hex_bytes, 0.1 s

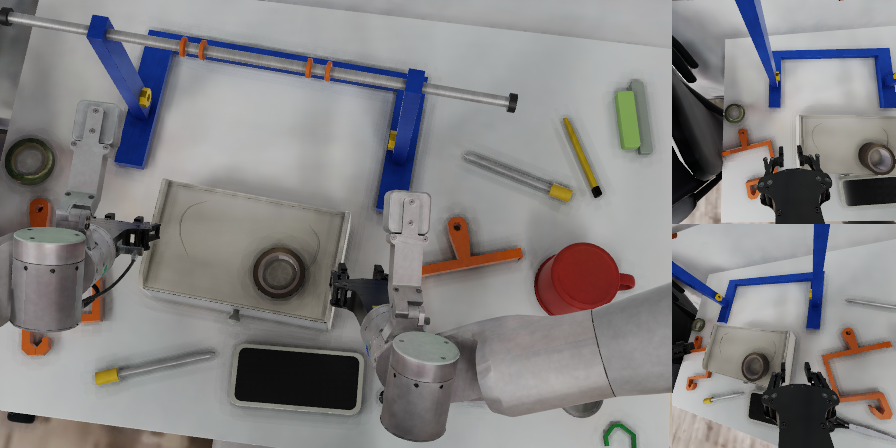R 30 988 200, -17 80 57, 98 22 -1, 36. L -248 972 258, 1 90 44, 99 4 -11, 26. Camera 1100, 0 97 26, 100 0 0

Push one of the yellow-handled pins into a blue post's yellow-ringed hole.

8359418418757BD6F17AE85C72F8A78A18DF786A1A
